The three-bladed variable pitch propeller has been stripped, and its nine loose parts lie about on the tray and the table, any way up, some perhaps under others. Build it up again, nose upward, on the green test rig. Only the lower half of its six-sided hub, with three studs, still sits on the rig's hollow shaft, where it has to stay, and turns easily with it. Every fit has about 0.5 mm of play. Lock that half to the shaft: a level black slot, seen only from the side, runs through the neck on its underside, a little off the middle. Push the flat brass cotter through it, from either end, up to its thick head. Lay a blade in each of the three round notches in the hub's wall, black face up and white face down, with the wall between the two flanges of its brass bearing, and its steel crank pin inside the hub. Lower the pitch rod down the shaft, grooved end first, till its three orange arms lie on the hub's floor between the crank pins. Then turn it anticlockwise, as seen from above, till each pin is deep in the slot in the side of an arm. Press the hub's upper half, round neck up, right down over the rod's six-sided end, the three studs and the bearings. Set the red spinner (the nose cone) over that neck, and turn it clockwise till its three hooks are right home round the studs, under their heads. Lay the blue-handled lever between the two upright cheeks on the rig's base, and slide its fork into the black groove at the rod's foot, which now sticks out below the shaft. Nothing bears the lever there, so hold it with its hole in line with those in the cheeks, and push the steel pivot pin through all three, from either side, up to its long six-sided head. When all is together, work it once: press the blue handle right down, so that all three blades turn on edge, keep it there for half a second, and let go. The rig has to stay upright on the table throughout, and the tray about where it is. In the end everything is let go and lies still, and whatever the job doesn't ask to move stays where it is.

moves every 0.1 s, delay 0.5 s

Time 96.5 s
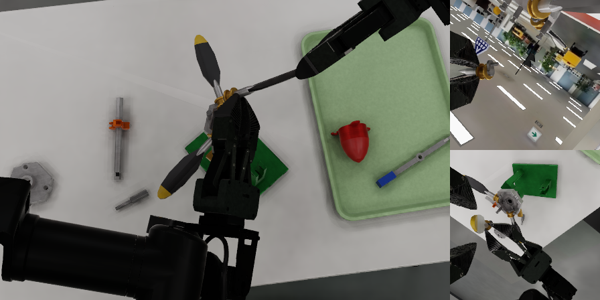C574 R524683328433570475457437436047e604627284 L508698326514488598440420499012e423669263

R494508498
R489514497
R489515496499499501500
R491512497
R492510497e498497500
R493509497e499494499
R498508498
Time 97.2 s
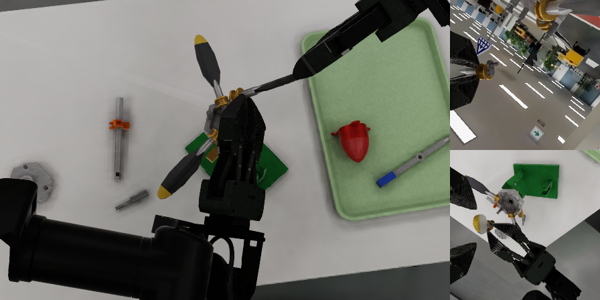C574 R523685328433570476456437436047e603628284 L508698326514488598440420499012e424670263

R497506498
R495505498
R495506497
R495507496
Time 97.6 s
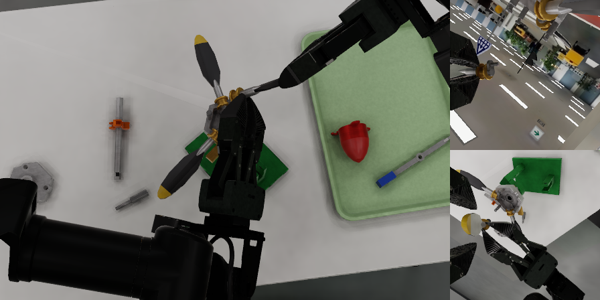C574 R519689327432569475458436436047e603630285 L508698326514488598441420499012e424670263

R496504497500500500470e499496500
R498502498500500500470e499495499
R502502500500500499478
R501501500500500500488
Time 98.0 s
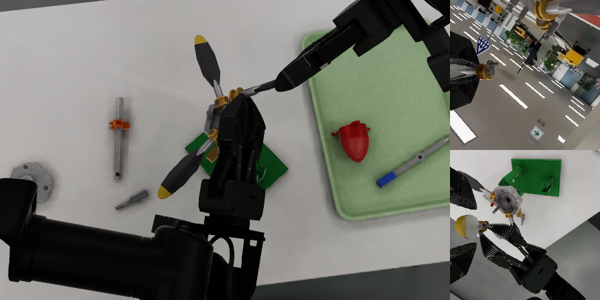C574 R518691327433570475457436436047e602629285 L508698326514488598441420499012e424670263

R500501500500500500488
R500501500500500500488
hold
hold
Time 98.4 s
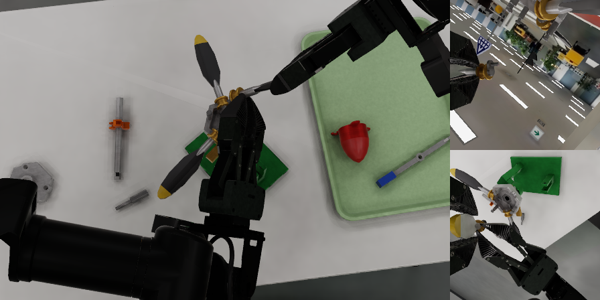C574 R517692326432569475458436436031e602628285 L508698326514488598441420499012e424670263

hold
hold
L500501499500500500514
L500501499500500500514
L500500500500500500512
L500500500500500500505
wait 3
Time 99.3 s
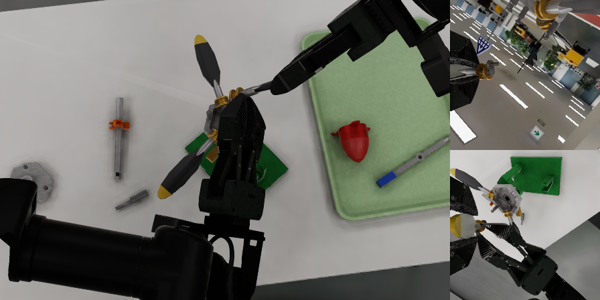C574 R517692326432569475458436436031e602628285 L508698326514488598441420499016e424670263

hold
L498501491
L497502484
L498504482
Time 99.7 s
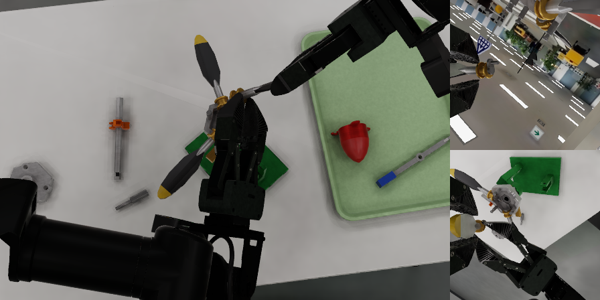C574 R517692326432569475458436436031e602628285 L508698326514488598441420499024e424671263

L499503486e494518486
L499503489e493520484
L498503490
L499500492
L499500492
L499501492e495516486
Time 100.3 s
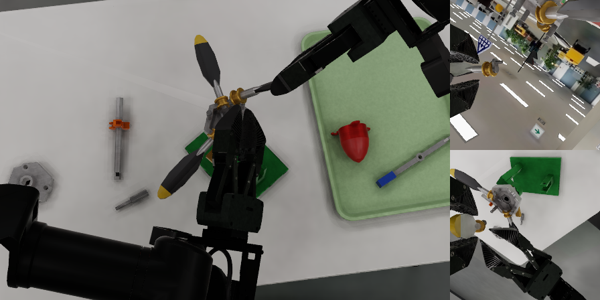C574 R517692326432569475458436436031e602628285 L507698321514487598441419498024e423672262

L499502492e495519483
L498502495
hold
hold
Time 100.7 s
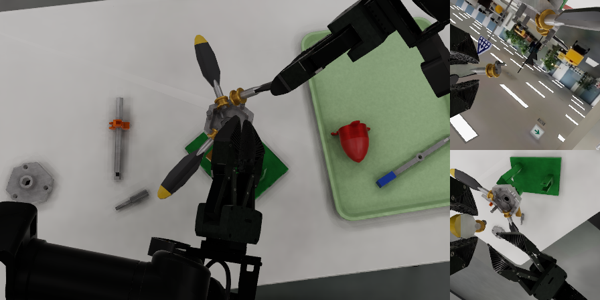C574 R517692326432569475458436436031e602628285 L506698317514487598441420498024e421678257

hold
hold
R505498496505499502490
R510496492510499505490
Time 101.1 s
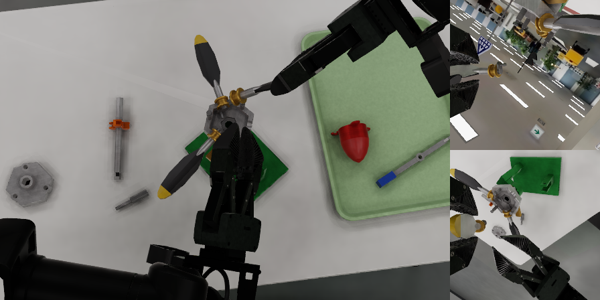C574 R517692326432569475458436436031e604629284 L506699316514488598441420498024e420682254

R512503490513499507490
R511513491516499508490
R509518491516499508490
R507518492516499508490
R505517493517499508490
R505517493516499508490
